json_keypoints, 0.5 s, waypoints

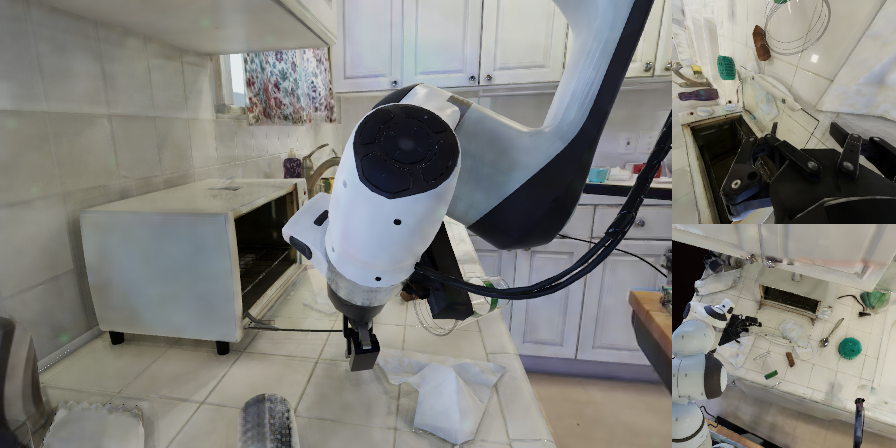R 573 115 45, 32 -62 -71, -34 63 -70, 88. Camera 420 588 301, 32 -92 -23, -95 -32 -3
{"arm": {"points": [533.9, 189.9, 130.7, 591.1, 81.2, 83.3, 554.6, 149.1, 7.2]}}

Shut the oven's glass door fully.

{"arm": {"points": [534.9, 190.4, 129.7, 592.1, 81.6, 82.4, 555.4, 149.6, 6.2]}}
